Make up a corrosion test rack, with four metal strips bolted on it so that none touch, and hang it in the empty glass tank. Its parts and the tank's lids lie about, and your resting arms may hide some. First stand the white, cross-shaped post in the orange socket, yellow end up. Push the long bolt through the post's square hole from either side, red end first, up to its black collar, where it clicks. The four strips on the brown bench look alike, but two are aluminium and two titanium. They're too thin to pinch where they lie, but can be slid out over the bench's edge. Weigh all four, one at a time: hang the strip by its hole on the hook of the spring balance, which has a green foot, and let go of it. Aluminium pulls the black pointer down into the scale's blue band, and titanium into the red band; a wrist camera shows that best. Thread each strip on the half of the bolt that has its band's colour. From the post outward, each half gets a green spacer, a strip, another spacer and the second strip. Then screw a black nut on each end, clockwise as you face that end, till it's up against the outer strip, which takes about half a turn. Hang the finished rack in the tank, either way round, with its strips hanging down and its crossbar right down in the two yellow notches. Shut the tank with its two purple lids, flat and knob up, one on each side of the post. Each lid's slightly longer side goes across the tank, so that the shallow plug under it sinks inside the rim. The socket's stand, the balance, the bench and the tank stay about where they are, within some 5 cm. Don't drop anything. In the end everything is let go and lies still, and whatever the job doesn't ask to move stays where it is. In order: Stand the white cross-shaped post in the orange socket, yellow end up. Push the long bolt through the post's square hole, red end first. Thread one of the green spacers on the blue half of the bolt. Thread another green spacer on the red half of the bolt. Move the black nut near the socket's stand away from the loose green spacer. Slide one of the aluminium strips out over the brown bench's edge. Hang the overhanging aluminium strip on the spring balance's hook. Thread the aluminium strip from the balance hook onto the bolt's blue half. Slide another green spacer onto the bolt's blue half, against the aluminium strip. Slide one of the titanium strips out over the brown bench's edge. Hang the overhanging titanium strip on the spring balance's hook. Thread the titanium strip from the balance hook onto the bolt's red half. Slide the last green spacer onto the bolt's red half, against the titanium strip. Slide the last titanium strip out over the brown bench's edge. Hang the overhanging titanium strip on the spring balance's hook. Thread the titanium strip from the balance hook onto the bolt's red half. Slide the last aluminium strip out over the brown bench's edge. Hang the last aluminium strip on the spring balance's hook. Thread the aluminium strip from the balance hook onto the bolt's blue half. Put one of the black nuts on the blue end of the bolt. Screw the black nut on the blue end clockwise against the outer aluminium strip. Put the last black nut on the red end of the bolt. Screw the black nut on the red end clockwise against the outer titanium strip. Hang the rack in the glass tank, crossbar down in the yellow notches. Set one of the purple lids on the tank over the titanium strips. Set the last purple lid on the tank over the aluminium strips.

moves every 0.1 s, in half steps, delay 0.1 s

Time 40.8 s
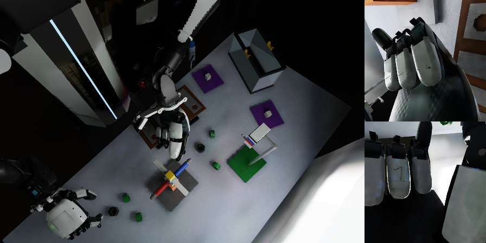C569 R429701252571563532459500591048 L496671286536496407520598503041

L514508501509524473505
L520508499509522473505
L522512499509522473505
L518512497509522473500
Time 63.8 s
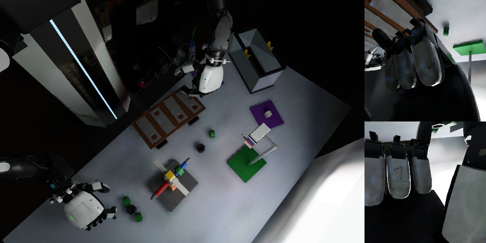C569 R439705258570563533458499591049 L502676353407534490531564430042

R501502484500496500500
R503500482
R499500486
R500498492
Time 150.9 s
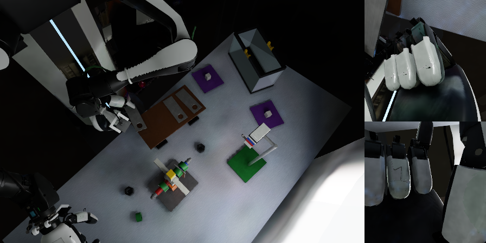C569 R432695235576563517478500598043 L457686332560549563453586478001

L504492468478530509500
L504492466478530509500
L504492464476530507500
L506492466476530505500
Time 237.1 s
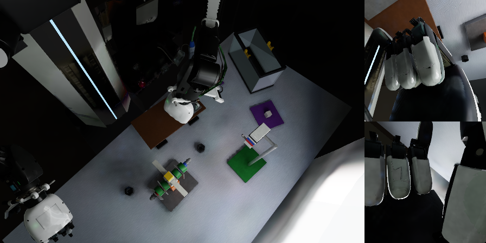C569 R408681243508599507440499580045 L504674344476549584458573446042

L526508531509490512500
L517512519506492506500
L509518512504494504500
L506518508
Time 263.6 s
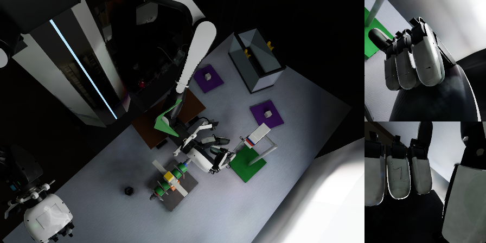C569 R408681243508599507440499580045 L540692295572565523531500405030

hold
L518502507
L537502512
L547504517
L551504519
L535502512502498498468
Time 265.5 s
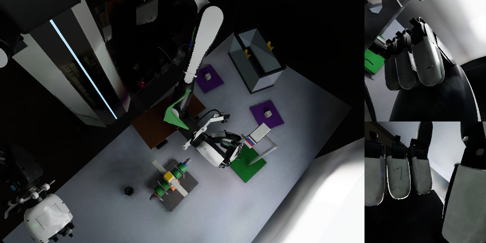C569 R408681243508599507440499580045 L547685299572565523530500405001

L487498517
L489498515
L491496515
L491498513
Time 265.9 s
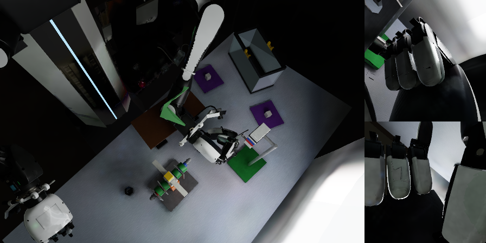C569 R408681243508599507440499580045 L545685302572565523530500405001

L491498515
L493498510
L496498504
hold
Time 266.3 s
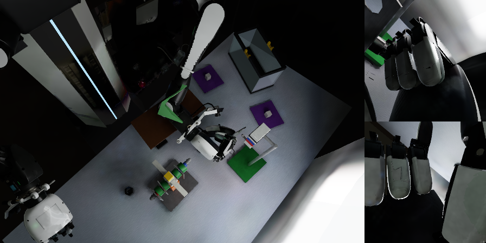C569 R408681243508599507440499580045 L544685304572565523530501405001

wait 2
L482506509501504514500
L463516518502506528500
L459520516506512534500
L465516510510516533500
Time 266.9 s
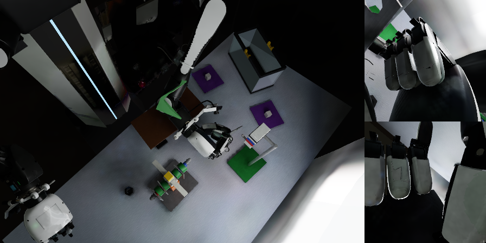C569 R408681243508599507440499580045 L539689306564573523527506404001

L474510503512520529500
L480506501513524525500
L486502499515528519500
L490498495515530515500
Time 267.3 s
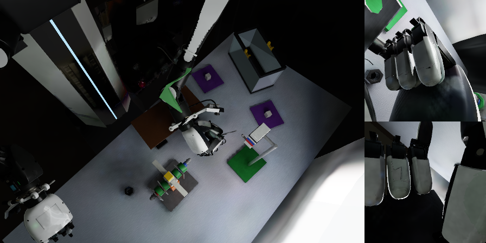C569 R408681243508599507440499580045 L533692307552583522510519402001

L492496492513534511500
L491494490511534509500
L492494492509534510500
L491494490507534510500
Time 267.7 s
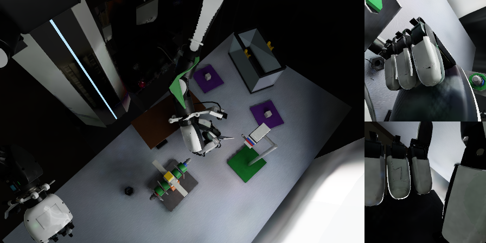C569 R408681243508599507440499580045 L530692305550585517482529406001

L493492490505536510500
L493492488503536510500
L491490488499536510500
L493490486497534510500
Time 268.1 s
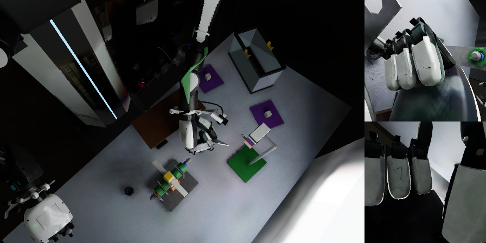C569 R408681243508599507440499580045 L527692303548587507458530414001

L493488486494534506500
L491488486492534506500
L489488487488534507500
L487490489487532511500
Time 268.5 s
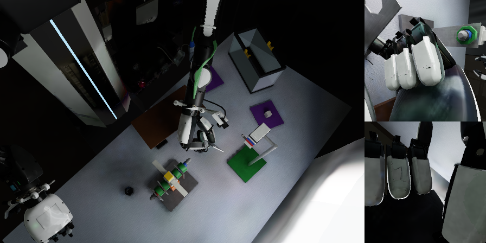C569 R408681243508599507440499580045 L523689299544589488434523429001

L487490491484532509500
L487488489482532507500
L483488489480528507500
L483484487478528507500
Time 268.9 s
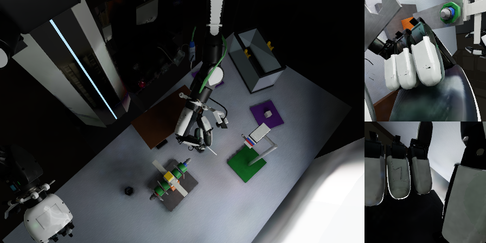C569 R408681243508599507440499580045 L520687297536589470420513442001

L477486487478528507500
L475484485474528505500
L469486482476524505500
L469490482480520507500
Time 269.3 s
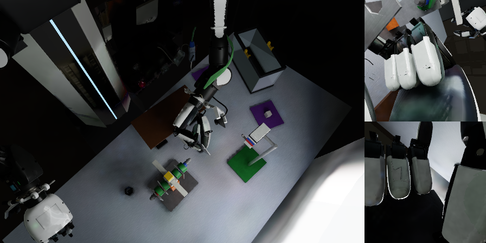C569 R408681243508599507440499580045 L516683295526582450410503457001

L471492482482516505500
L477498483490510505500
L481502485
L485500485
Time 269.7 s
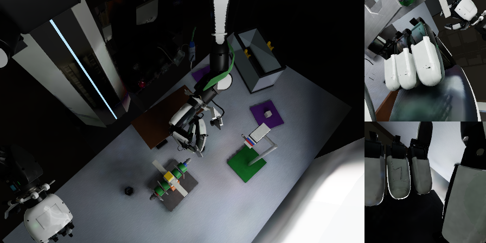C569 R408681243508599507440499580045 L511682292518578441406496466001

L485498485496502500500
L485496485
L485496485
L487496487
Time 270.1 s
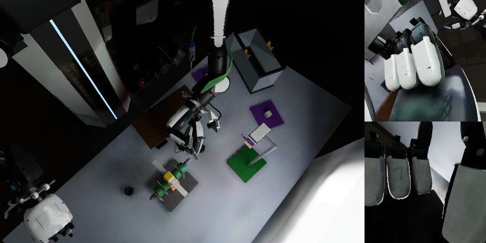C569 R408681243508599507440499580045 L509682290518578440406496467001

L491496490
L496498494
L496496496
L498496496
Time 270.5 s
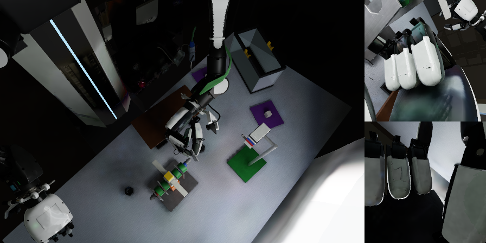C569 R408681243508599507440499580045 L508682289518577440406496467001

L498496496
L498496496
L498498496
hold
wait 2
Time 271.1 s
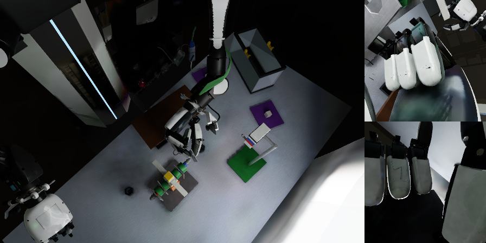C569 R408681243508599507440499580045 L508682289518577439406496467001

hold
L498500498
L494500494
L490500493
L487500491
L485502489
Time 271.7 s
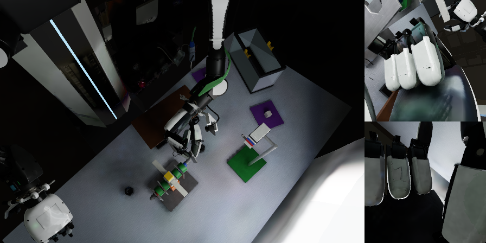C569 R408681243508599507440499580045 L507682287518577439406496467001

L485502491
L485500491
L485500491
L488500493
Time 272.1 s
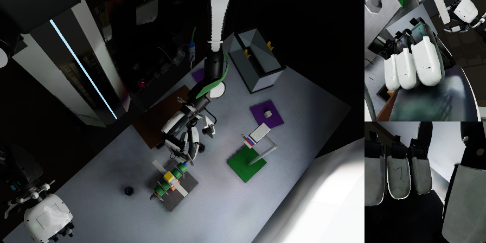C569 R408681243508599507440499580045 L505682286518577439406496467001

L488502493
L487502491
L488500493
L488500493
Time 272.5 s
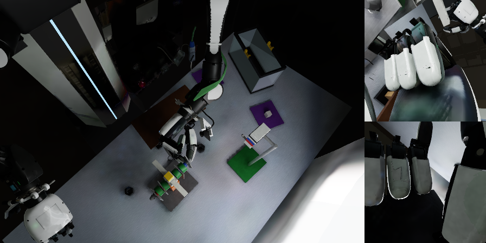C569 R408681243508599507440499580046 L503682284518577439406496467001

L487502491
L487502491
L490502495
L496500498
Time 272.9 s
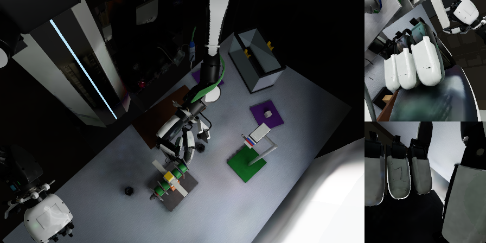C569 R408681243508599507440499580046 L501682282518577439406496467001

hold
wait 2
L500500500500500500516
L500500500500500500516
L500500500500500500512
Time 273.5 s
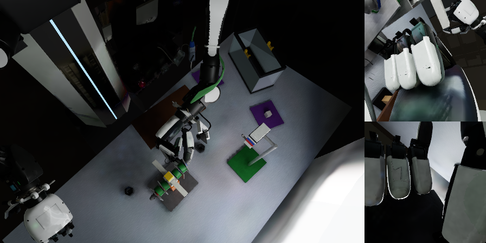C569 R408681243508599507440499580046 L501682282518577439406496467006

L500500500500500500509
L500500500500500500507
L500500500500500500506
L500500500500500500505
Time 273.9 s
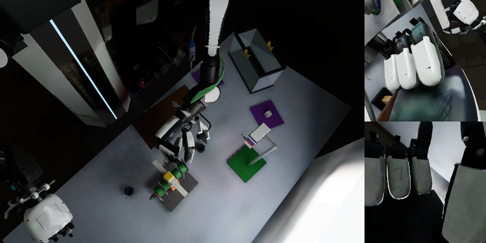C569 R408681243508599507440499580046 L501682282518577439406496467010

L500500500500500500505
L481486519
L462472538
L466476534
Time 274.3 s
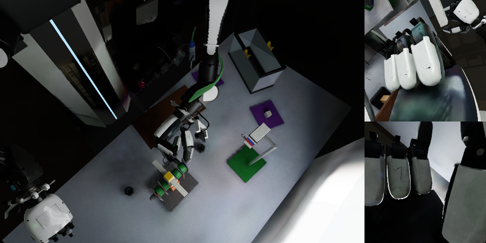C569 R408681243508599507440499580046 L499681284518577439406496467010

L496492538512492505538
L521504545523484511538
L544514542527478512529
L554522533527478512517
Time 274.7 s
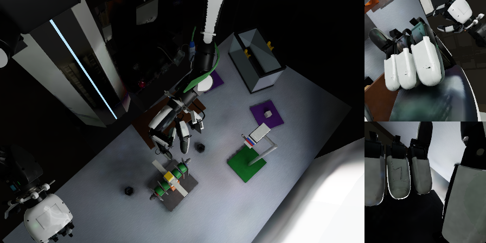C569 R408681243508599507440499580046 L498680292515585450409492459037

L563528524527476510511
L565530520527476510508
L571532518525474509506
L571530516523474509505
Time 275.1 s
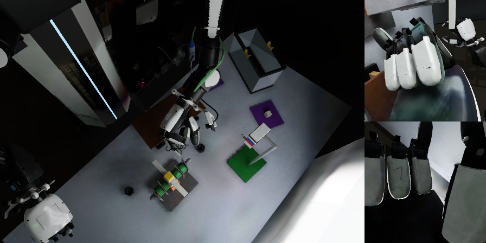C569 R408681243508599507440499580046 L508686297512595470418493444043

L563530516523474509505
L555528513518478505505
L543522510512482503505
L529522508510486503505
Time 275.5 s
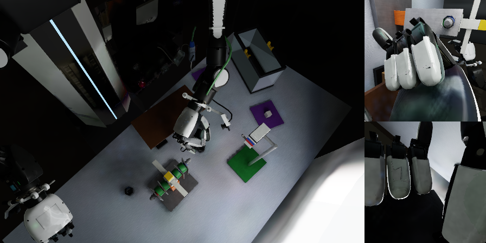C569 R408681243508599507440499580046 L517691300510598484427496432043

L516524507508488506505
L510522505506492504505
L508522506508492502500
L508520506506492502500
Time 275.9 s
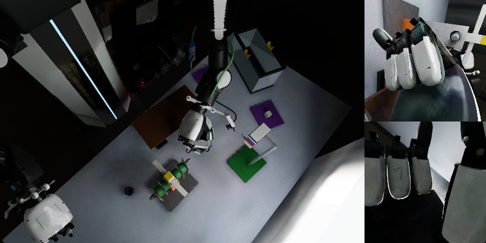C569 R408681243508599507440499580046 L520694300508599489432498427044

L508518506506494502500
L508518508506494504500
L508516506504494502500
L506512504
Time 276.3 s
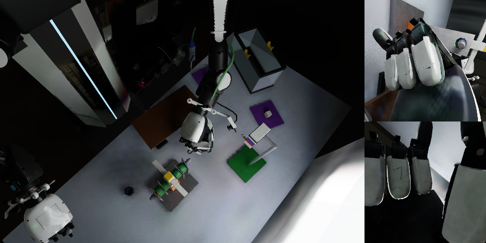C569 R408681243508599507440499580046 L521697301506600493436499423044

L502508502
L502504502
L504504504
L504504504
L504504504
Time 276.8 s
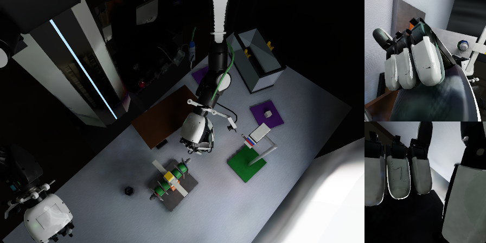C569 R408681243508599507440499580046 L521698301506600494436499423044

hold
hold
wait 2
L486520501
L474538501
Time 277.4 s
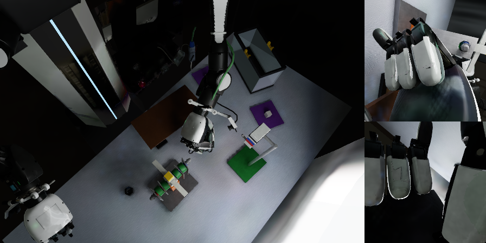C569 R408681243508599507440499580046 L522698301508599493437499423044

L466546504
L468542502
L488536497
L502534494
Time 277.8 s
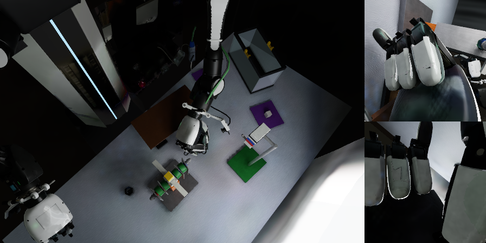C569 R408681243508599507440499580046 L517706302507600494436500423044

L506520494502500500460
L500508496502500500460
L498500496500500500468
L496500498500500500478
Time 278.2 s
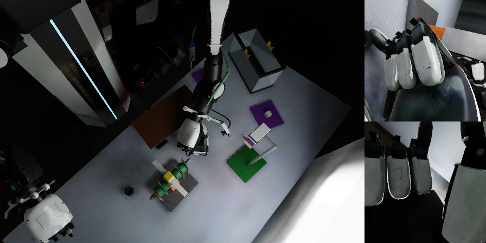C569 R408681243508599507440499580046 L518709301507600495437500423026

L496500498500500500478
L496500498500500500478
L498476500
L500452500
L502456498
L508474498
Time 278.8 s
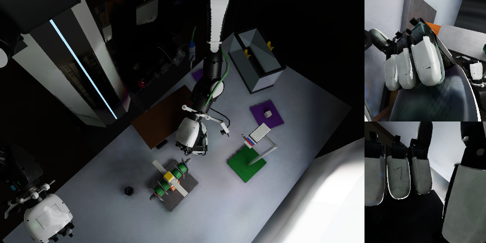C569 R408681243508599507440499580046 L517705301506600496437501423026

L504492502
hold
hold
hold
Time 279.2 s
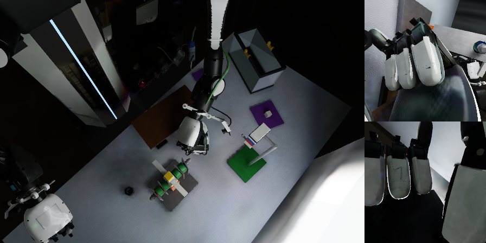C569 R408681243508599507440499580046 L518703301507600495437501422026

hold
hold
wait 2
L496490498499488512490
L490480499495478522490
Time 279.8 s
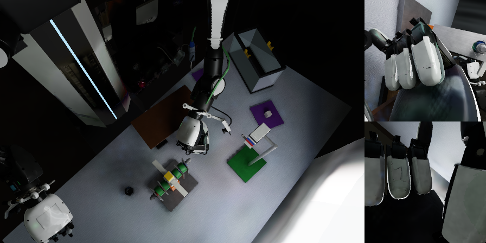C569 R408681243508599507440499580046 L518703301506600495438500421026

L490476499496474528490
L488476499498476530490
L494476498498476528490
L496476496496476528490
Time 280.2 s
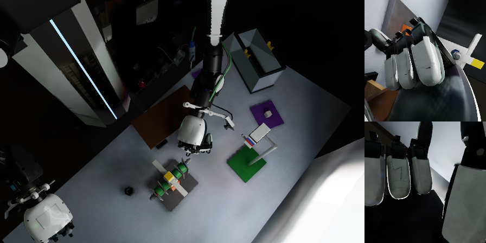C569 R408681243508599507440499580046 L516698300488599492454487412026

L496476496496478530490
L496478496498478530490
L498478494498478530490
L498476494496478530490
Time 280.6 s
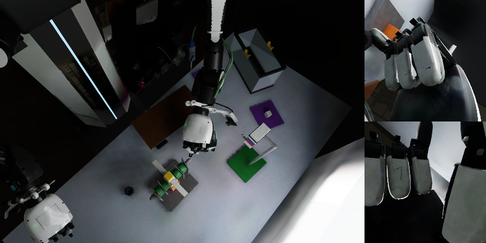C569 R408681243508599507440499580046 L515693299466593486476477406026

L498474494496478530490
L498476494496478530490
L498478494498478530490
L498478494498478530490
